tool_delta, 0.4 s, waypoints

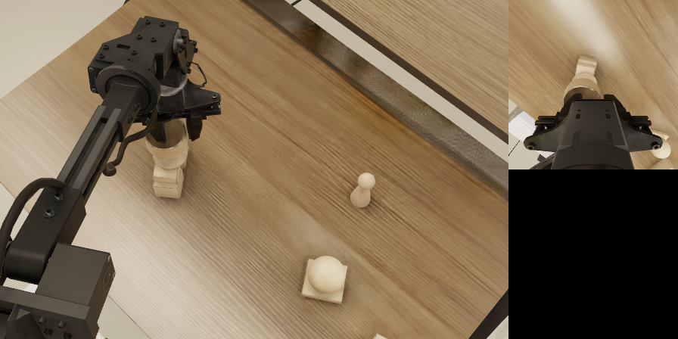R -86 639 356, 0 100 0, 99 0 12, 24. Camera 748, 0 90 43, 100 0 0

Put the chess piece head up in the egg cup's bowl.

R499512475500500501516
